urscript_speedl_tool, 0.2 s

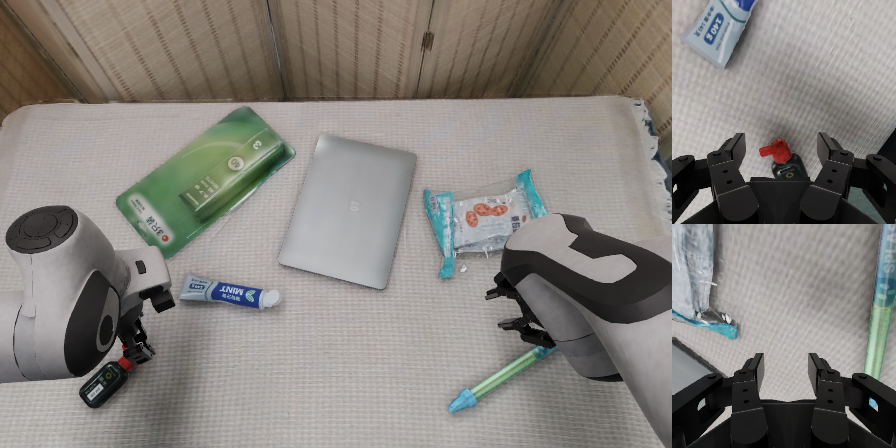R 243 762 188, -33 94 11, 38 24 -89, 40. L -341 765 153, -7 99 -14, 46 -9 -89, 64. Camera 863, -3 91 41, 100 3 0

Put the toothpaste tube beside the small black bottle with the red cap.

speedl(in_tool([-0.113, -0.059, 0.053, -0.03, -0.23, 0.17]), a=5) # right
rq_move(136) # right
speedl(in_tool([0.069, -0.010, -0.001, -0.02, 0.19, 0.33]), a=5) # left
rq_move(64) # left
